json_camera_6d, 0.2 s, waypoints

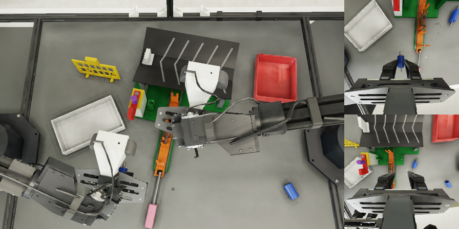R 48 19 665, 7 -4 100, 98 18 -6, 42. L -123 148 681, 7 -4 100, 98 18 -6, 20. Camera 780, 0 -30 -95
{"right": {"position": [0.048, 0.019, 0.665], "rotation": [0.180, -0.982, -0.053, 0.981, 0.183, -0.063], "gripper": 0.042}, "left": {"position": [-0.123, 0.148, 0.681], "rotation": [0.179, -0.983, -0.049, 0.981, 0.182, -0.060], "gripper": 0.020}}

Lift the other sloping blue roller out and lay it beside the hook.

{"right": {"position": [-0.002, 0.022, 0.691], "rotation": [0.187, -0.981, -0.050, 0.980, 0.190, -0.056], "gripper": 0.044}, "left": {"position": [-0.148, 0.173, 0.710], "rotation": [0.190, -0.981, -0.049, 0.980, 0.192, -0.057], "gripper": 0.000}}
